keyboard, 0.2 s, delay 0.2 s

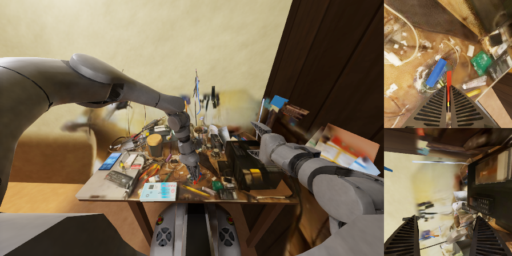R 264 296 430, -3 30 95, 0 95 -30, 119. L 21 554 413, 23 96 -16, 78 -28 -56, 4. Base. Camera 592, 0 50 86, 100 0 0

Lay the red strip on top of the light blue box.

R> x1 L> a33 r19 s8 i1 e2 x2
